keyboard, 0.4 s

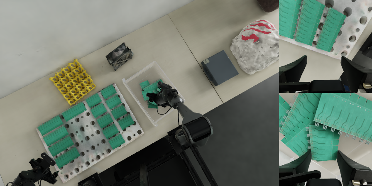R 103 1070 115, -23 97 -6, 91 20 -36, 59. L -468 983 -245, 1 100 -1, 78 -1 -63, 82. Camera 1111, 0 99 15, 100 0 0

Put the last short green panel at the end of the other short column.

R> x41 L> x1
